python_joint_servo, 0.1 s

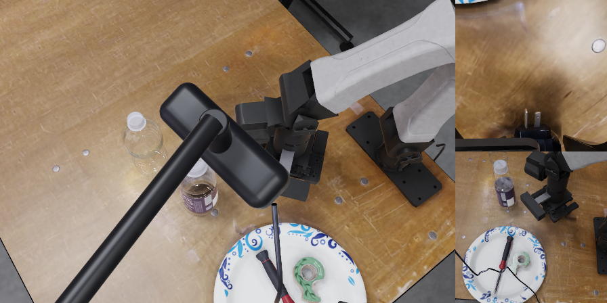R joints -31 83 42 -50 0 -70, 146 -136 21, -2 0 -100, 64 -77 -1, 74. Camera 456 94 821, -23 -33 -92, -81 58 0
arm.servo_j([-0.539, 1.456, 0.737, -0.867, 0.002, -1.228])
arm.gripper.move(0.074)

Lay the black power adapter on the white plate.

arm.servo_j([-0.539, 1.456, 0.737, -0.866, 0.002, -1.226])
